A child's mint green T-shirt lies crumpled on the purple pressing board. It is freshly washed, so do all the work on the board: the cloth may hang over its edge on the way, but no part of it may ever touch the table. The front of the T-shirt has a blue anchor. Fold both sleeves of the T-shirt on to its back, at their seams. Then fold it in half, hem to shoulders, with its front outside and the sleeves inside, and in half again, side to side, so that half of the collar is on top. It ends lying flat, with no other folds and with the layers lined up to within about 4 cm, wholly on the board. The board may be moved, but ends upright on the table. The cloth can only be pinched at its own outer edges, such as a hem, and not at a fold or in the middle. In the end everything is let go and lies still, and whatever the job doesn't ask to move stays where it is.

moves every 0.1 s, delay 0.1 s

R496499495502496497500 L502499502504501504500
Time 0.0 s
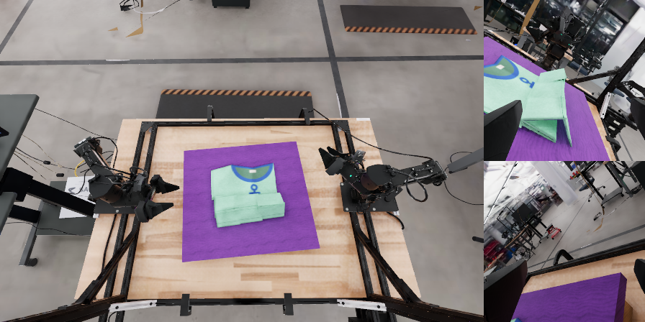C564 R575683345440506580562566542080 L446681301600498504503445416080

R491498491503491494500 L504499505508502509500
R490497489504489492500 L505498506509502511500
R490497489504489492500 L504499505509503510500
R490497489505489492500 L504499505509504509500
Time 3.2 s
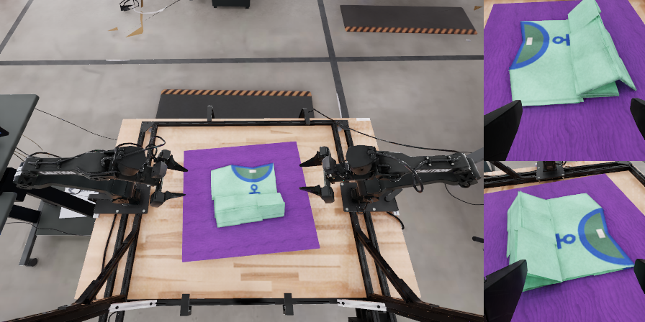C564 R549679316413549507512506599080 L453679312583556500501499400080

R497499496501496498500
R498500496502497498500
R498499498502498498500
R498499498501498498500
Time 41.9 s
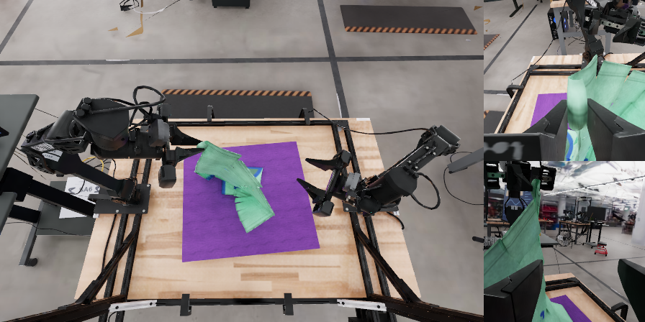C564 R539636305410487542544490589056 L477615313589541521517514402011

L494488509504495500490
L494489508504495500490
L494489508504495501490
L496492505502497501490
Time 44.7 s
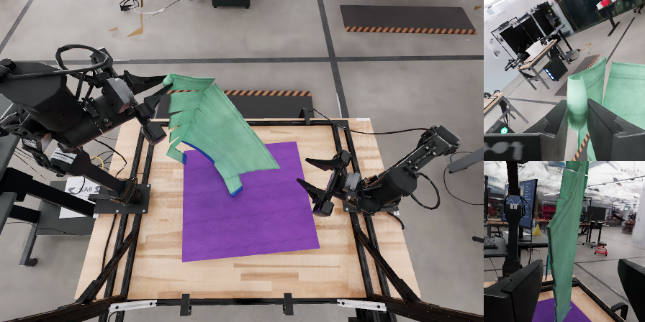C564 R539636305410487542544490589056 L464585332572510569555553435011

L495486508505495499490
L495487508505495499490
L496487507505495499490
L497492504504497500490
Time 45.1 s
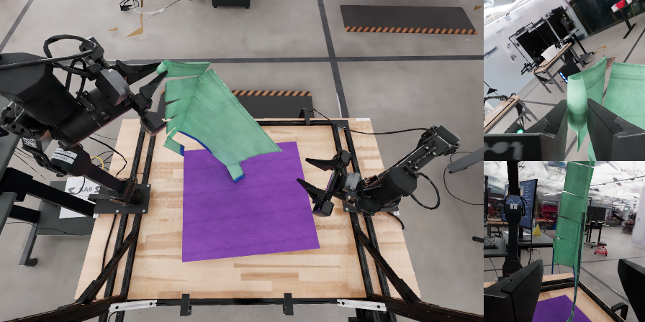C564 R539636305410487542544490589056 L463579336567503574559557444011

L498491504503497500490
L497488505504496499490
L496486506505495498490
L496486506505496499490
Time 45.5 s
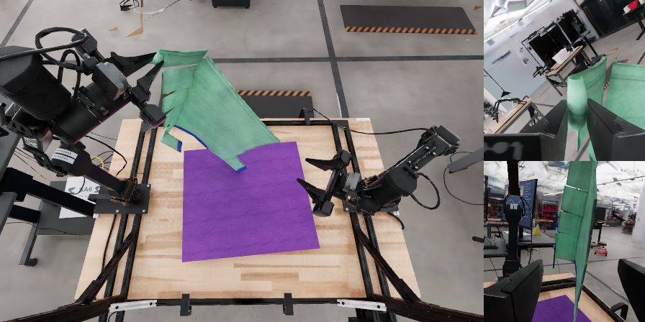C564 R539636305410487542544490589056 L462575337564498577563559449011

L497486506505496499490
L497488505504496499490
L499494503
hold
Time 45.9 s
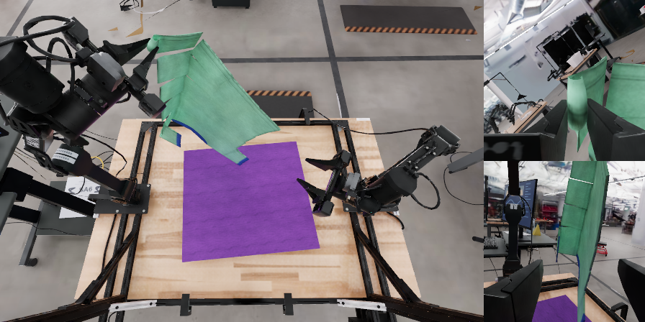C564 R539636305410487542544490589056 L461570339560493580566561456011

hold
hold
hold
hold
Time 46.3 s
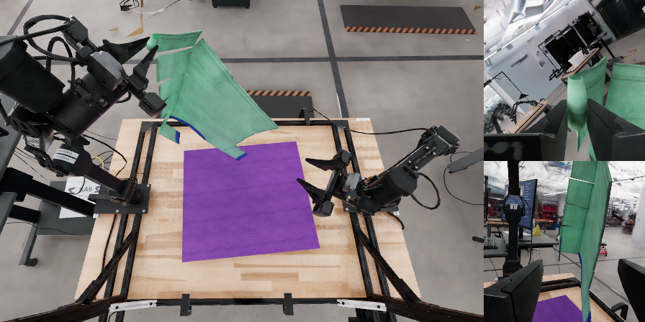C564 R539636305410487542544490589056 L461570339560493580566561456011

hold
hold
hold
hold
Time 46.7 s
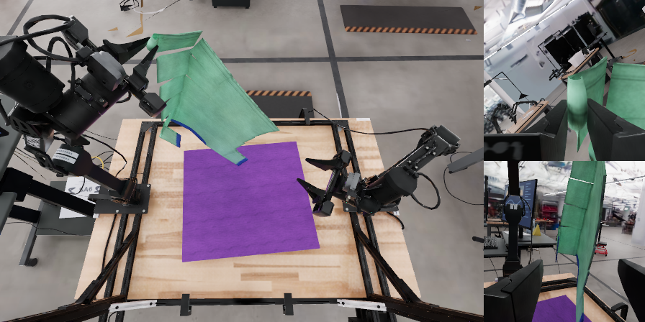C564 R539636305410487542544490589056 L461570339560493580566561456011

hold
hold
hold
hold
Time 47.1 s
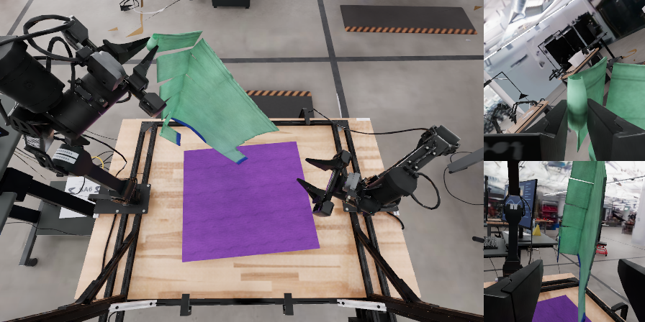C564 R539636305410487542544490589056 L461570339560493580566561456011

hold
hold
hold
hold
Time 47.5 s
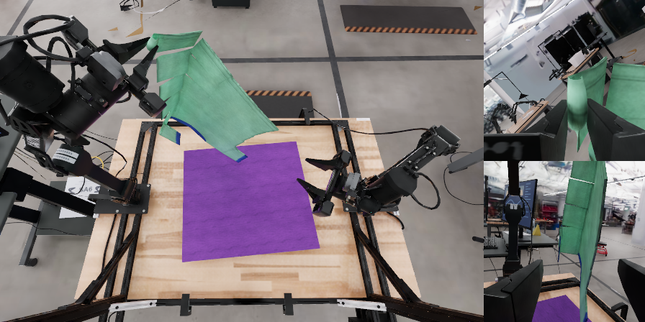C564 R539636305410487542544490589056 L461570339560493580566561456011

hold
hold
hold
hold
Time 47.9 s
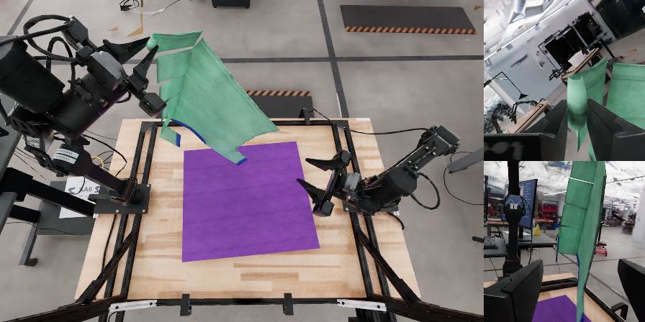C564 R539636305410487542544490589056 L461570339560493580566561456011

hold
hold
hold
hold
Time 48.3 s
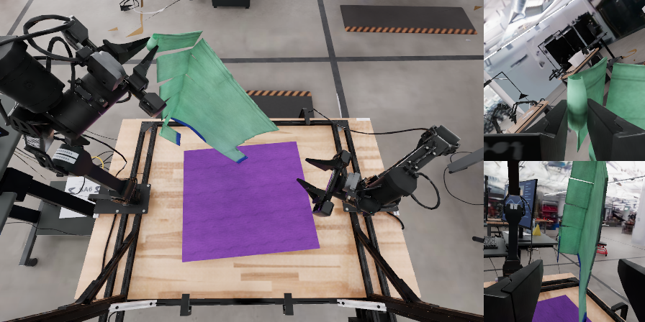C564 R539636305410487542544490589056 L461570339560493580566561456011

hold
hold
hold
hold
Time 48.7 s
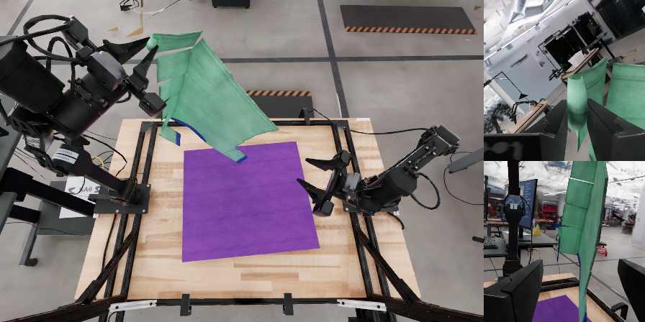C564 R539636305410487542544490589056 L461570339560493580566561456011

hold
hold
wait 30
R497497504502500503500
R494493508503501506500
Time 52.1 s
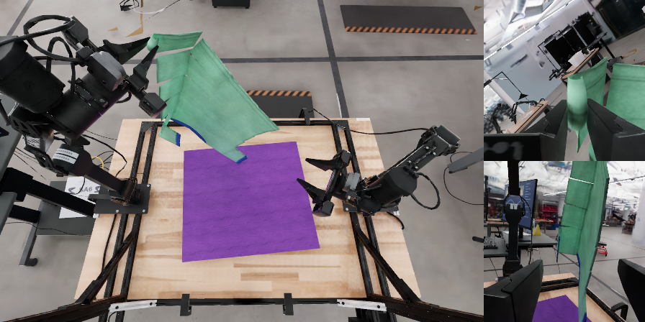C564 R539636306411486542544491589056 L461570339560493580566561456011

R492492510505501508500
R492492509505501507500
R492492509505501507500
R492492509504501507500
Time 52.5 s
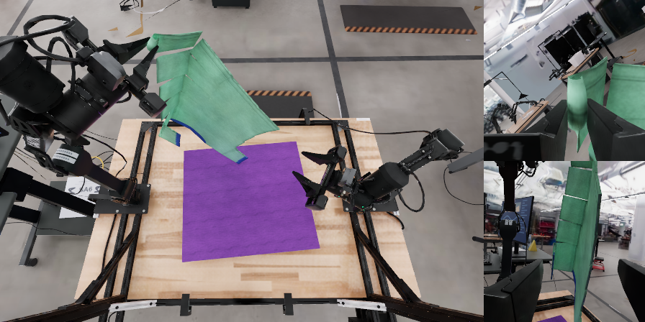C564 R535632310414473542546490588056 L461570339560493580566561456011

R492492509505501508500
R493492510504501508500
R493492509504501507500
R492492509505501507500
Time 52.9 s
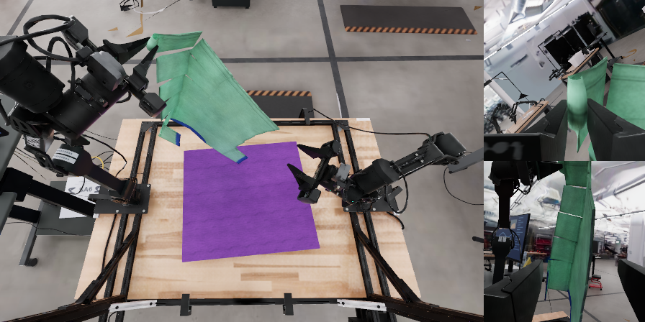C564 R532629314417462542548490587056 L461570339560493580566561456011

R492493510505502507500
R493492509504501508500
R492492509504501506500
R491492509504501506500
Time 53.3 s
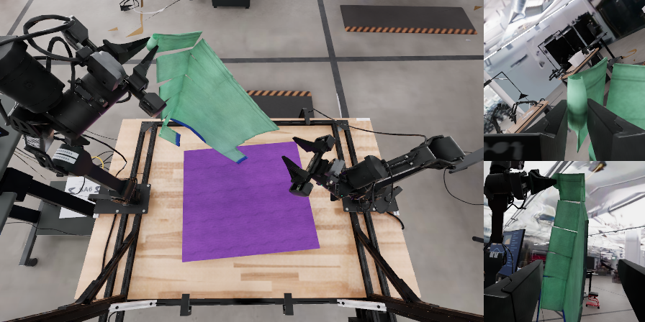C564 R529626317422453540550490586056 L461570339560493580566561456011

R492491508503501506500
R492491508503501506500
R492490508503501506500
R494493506502500504500
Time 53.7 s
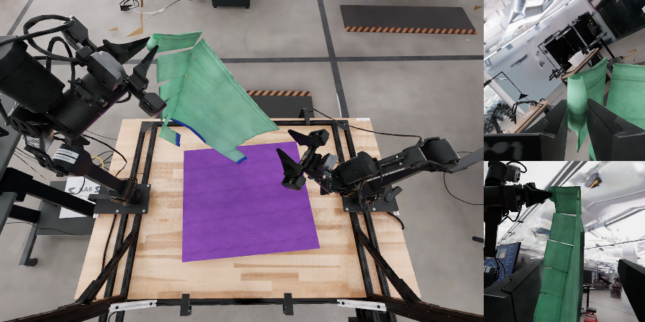C564 R526623321427445539552491585056 L461570339560493580566561456011

R494493505
R492492504501500501500
R490491505
R490491506
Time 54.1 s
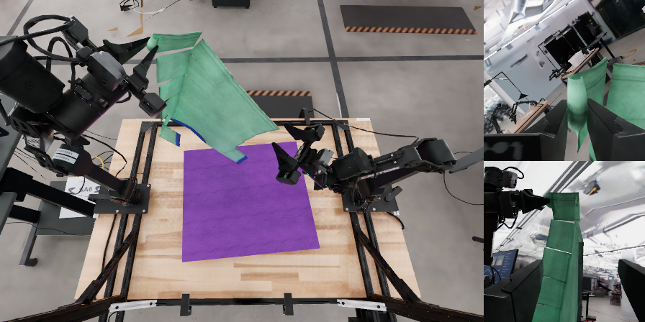C564 R522619323428443539553491585056 L461570339560493580566561456011

R490490506500501502500
R490490506
R490491506
R494495503500500500460
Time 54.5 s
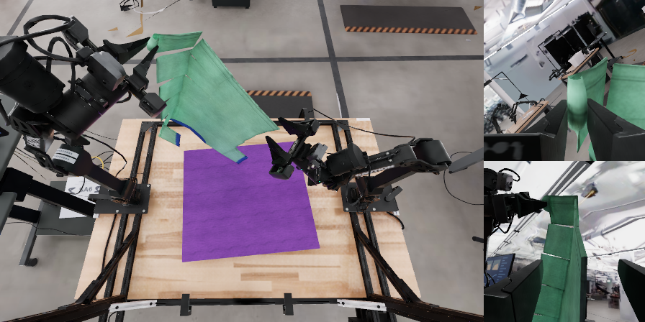C564 R519616326429441539553492584056 L461570339560493580566561456011

R498499501500500500460
R500500500501500500460
R500501500501500500475
R500500500500500500488
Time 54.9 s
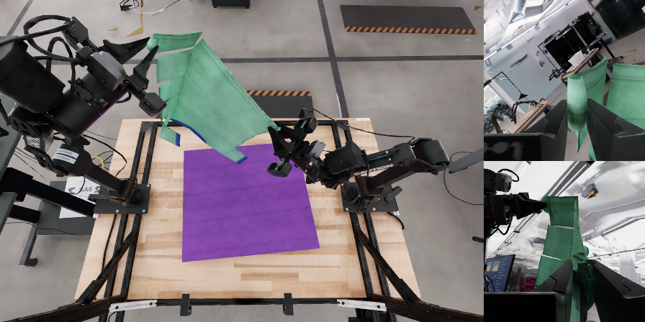C564 R518615326429441539553492584012 L461570339560493580566561456011

R499501500500500500488
R500500500500500500489
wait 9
R502499496500499499490 L501502494499502500490
R504497491499497498490 L501504488497504500490
R506497488499497497490 L502505485497505500490
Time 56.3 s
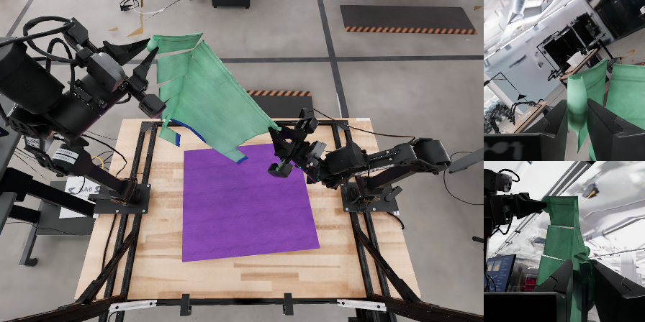C564 R519615324428442538551491585012 L462571337562494578565560453011

R506498489499497497490 L502504486497505499490
R506498489499497497490 L502504486497505499490
R505498489499497497490 L503504485497505499490
R505498489499497497490 L502504486497505499490
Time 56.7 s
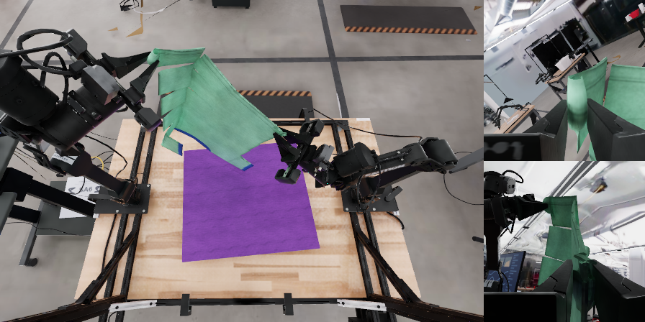C564 R522613319423446535547490588012 L462573330568496573562557446011

R503499493499498497490 L501502491498503500490
R504498493499498497490 L501503491498503500490
R505498491499497497490 L501504489497504499490
R506498489499496497490 L502504485497506499490
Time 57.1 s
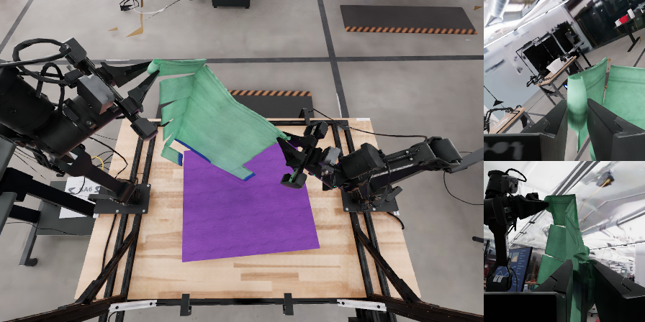C564 R523613316421449533544489589012 L463574326571497570559556442011

R505498491499497498490 L502503488497504499490
R504498491500498498490 L502503488497504499490
R505497490500498497490 L502504488497505499490
R506497489499497497490 L503505485497506500490
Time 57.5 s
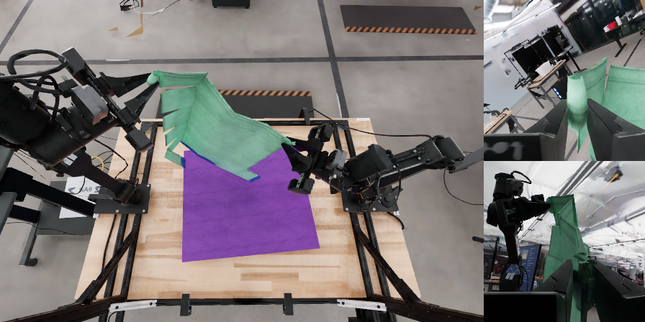C564 R525612312418452530540489591012 L463575321576499565556552436011

R504498491499497497490 L502504488498505500490
R504498491499497497490 L501503488498504499490
R505497490499497497490 L502504487497504499490
R506497489499497497490 L502504485497505499490
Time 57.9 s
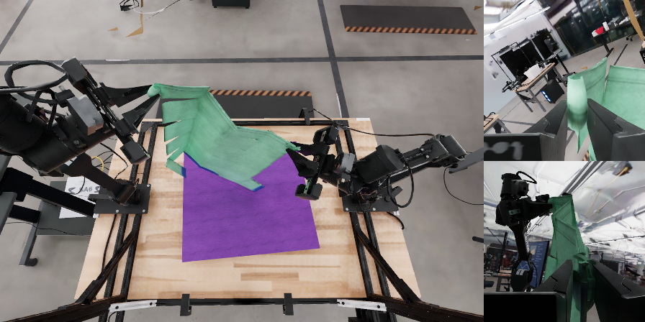C564 R528611307414456526535488593012 L464577315581501559551549429011

R505497491499497498490 L502503488497504499490
R505498491499497498490 L502503488497505499490
R505498489499497497490 L502504487498505500490
R506497489499497497490 L503505485497505500490
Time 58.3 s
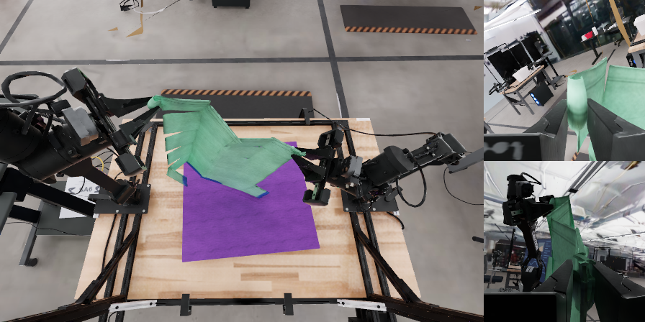C564 R529610303412459523531488594012 L464578310584502555548546425011

R504497491499498498490 L502504488497504499490
R504497491499498498490 L502504488497504499490
R505497490499497497490 L502504486498504500490
R506498489499496496490 L502504485497504500490
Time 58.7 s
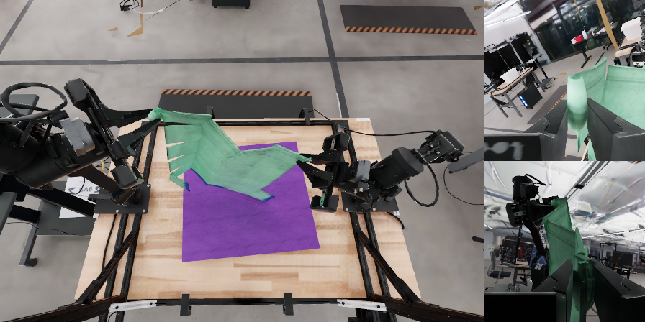C564 R532608298409463520526488596012 L465580304587503548543543420011

R506497489499497497490 L503505484497504500490
R506497489499497497490 L503505485497504499490
R506497489499497497490 L503504485497504499490
R505496489499497497490 L503504486497504499490
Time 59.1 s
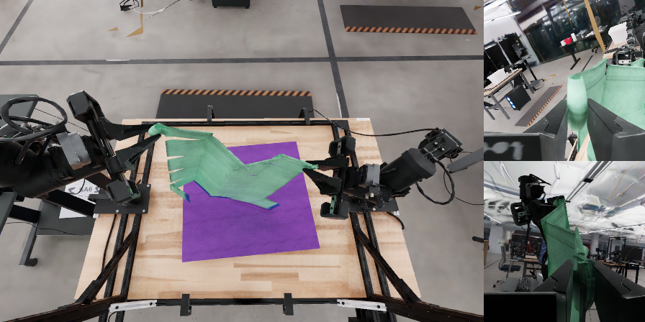C564 R534607294407467516521488597012 L466582298590504544539539416011

R504498492499498498490 L502503489498503500490
R504498492500497498490 L503504488498503500490
R504498491500497497490 L502504487497504499490
R505498489499497497490 L503505485497504499490
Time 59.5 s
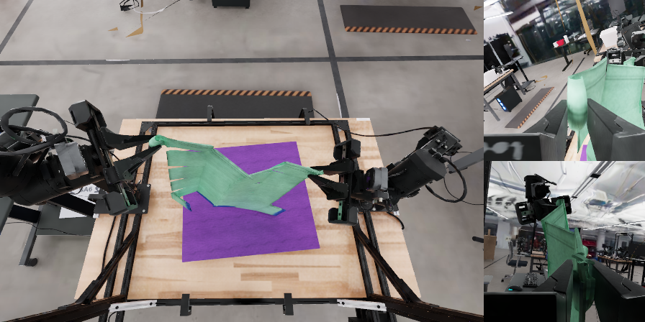C564 R536606290405470512517487598012 L466583293592505539535536413011

R505497489498497497490 L503505486497504500490
R505497489499497497490 L503505485497504500490
R505498488499497497490 L504505484497504499490
R505498489499497497490 L504505484498504499490
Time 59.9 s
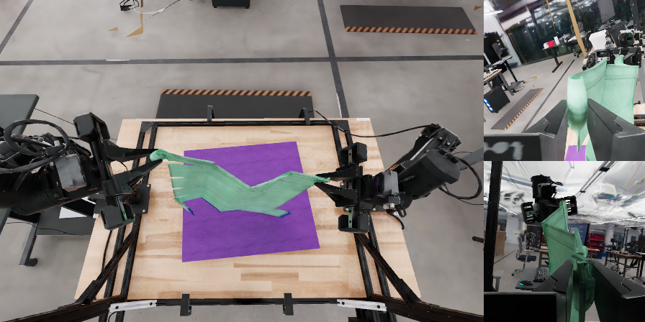C564 R538605286404473509513488598012 L467585288594506535531532410011

R504498490499497497490 L503505486498503499490
R504498490499497497490 L502504487497503499490
R505498489499497497490 L503504486497504500490
R505498489499497497490 L504505485497504500490
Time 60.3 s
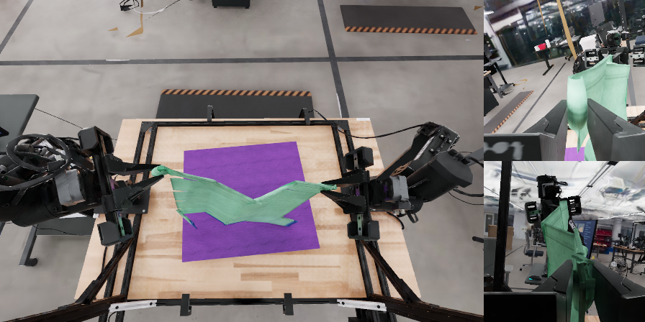C564 R540604281403477505508489599012 L468586283595506530527528408011

R505497489499497497490 L503504485497504499490
R504498489500497497490 L503505485498504499490
R504498489499497497490 L504505485498504499490
R504498489499497497490 L503505486497504499490
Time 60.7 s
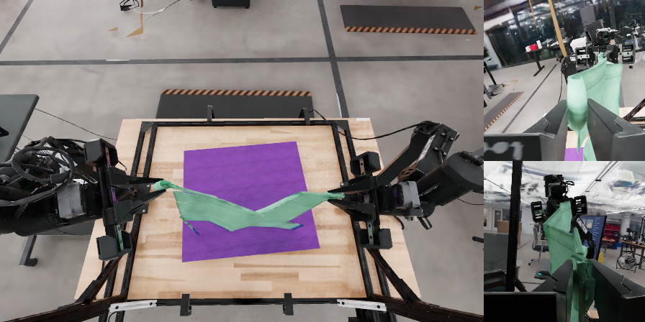C564 R542603277402481501503489599012 L469588277597506525522525406011

R505498489499497497490 L503505485497504499490
R503499493 L502503491498503500490
R503498493500498498490 L502503491498503500490
R503498491499497497490 L503503489497503499490
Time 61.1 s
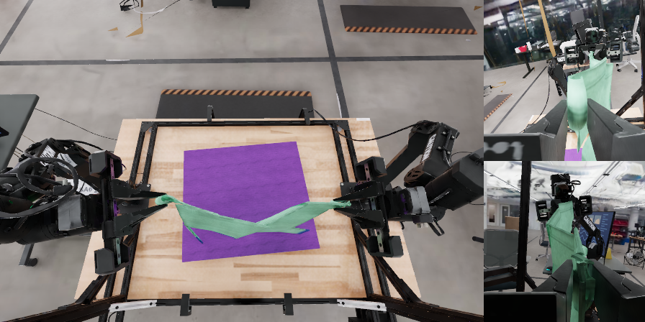C564 R544602273401485498499490600012 L470590272598506519517521404011

R504498488499497497490 L504504485497504499490
R504498488499497497490 L503505485498504499490
R504498488499497497490 L503505484498504499490
R505497489499497497490 L504505485497503499490
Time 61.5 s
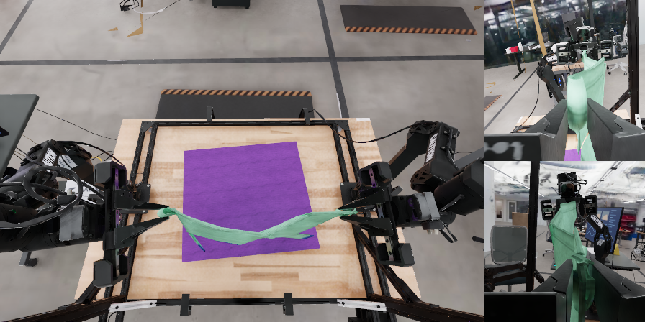C564 R545602269401488494495492600012 L471592266599505514513518402011

R504498489499497497490 L503504487497503499490
R504498490500497497490 L503505485497504500490
R503499493500498498490 L502504489499503500490
R503498493499498498490 L502503490498503500490
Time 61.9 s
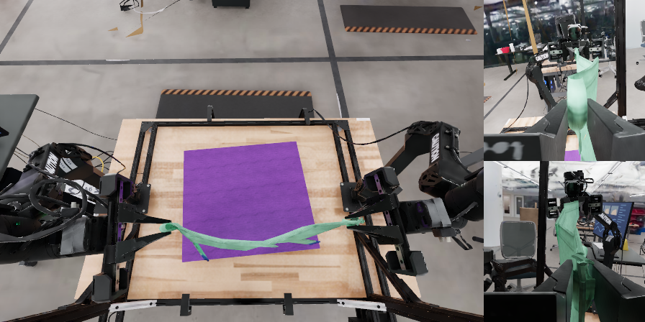C564 R547601264401492489490493599012 L472593261599505509508514401011

R503499491499498497490 L503504488498503499490
R504498489499497497490 L504505485497504499490
R504498489499497497490 L504506484498504499490
R504498489499497497490 L503504485497504499490
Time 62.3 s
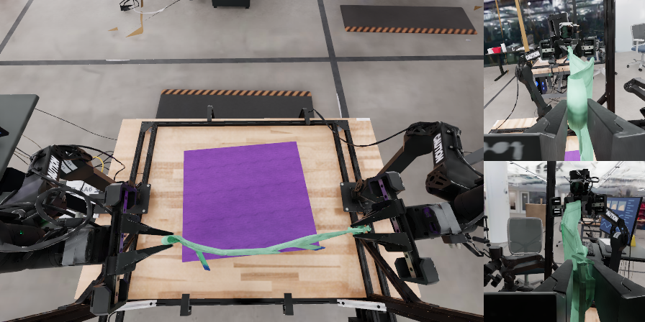C564 R549600260401496486486495599012 L473595256600504504504510401011

R505498489499497497490 L503505485497504499490
R505498489500497497490 L504505486497504499490
R504498489500497497490 L504506485498504500490
R502498493 L502503490498503500490
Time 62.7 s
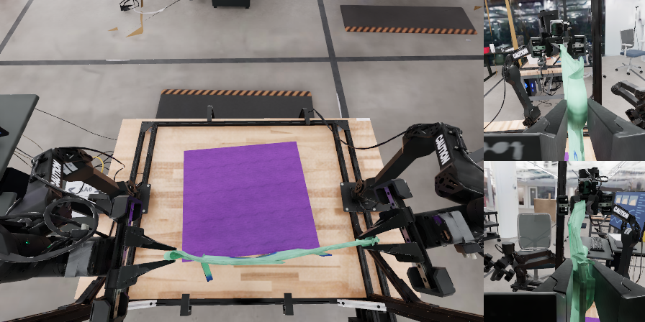C564 R551599256402500481481496598012 L475597251600504499499507400011

R502503494499499499490 L502506492
R502507493 L502509491499501500490
R502509491500499499490 L502512490
R502508491500499498490 L502512489499502500490
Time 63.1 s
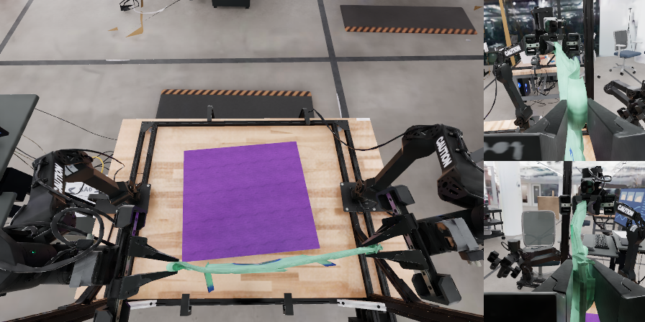C564 R551601253402500480480496598012 L475600247600503497497505400011

R502509490500498498490 L502511489
R502509491 L502511490499502499490
R501509491500499499490 L502511490
R502508492 L502511490499501500490
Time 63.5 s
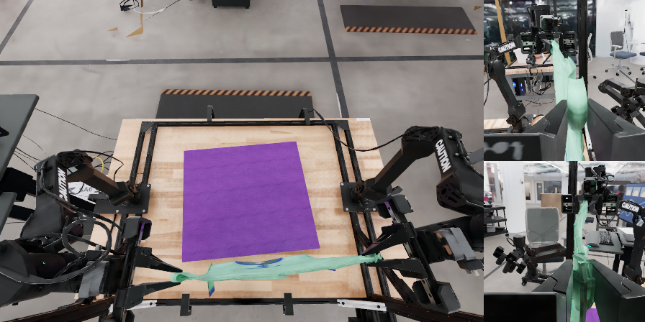C564 R552605249403502478478497597012 L476605243600503495495504400011

R501509500499500499490 L500510499
R499509508 L500510508
R498509512 L500509512498499500490
R499509511499501500490 L499509511
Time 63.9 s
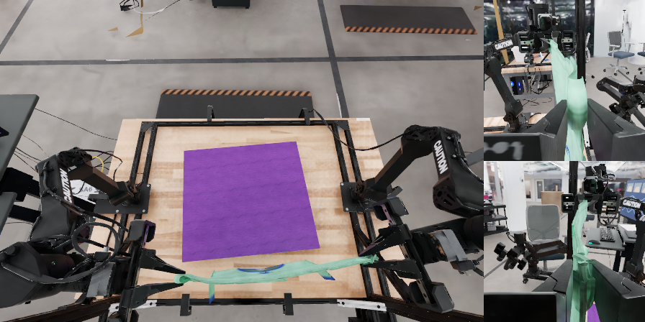C564 R552608252402503478478498598012 L476608245600503495495503400011

R499510512 L499511511
R499509512 L499510512499499500490
R499507509499501500490 L500508508
R499504510 L499504510
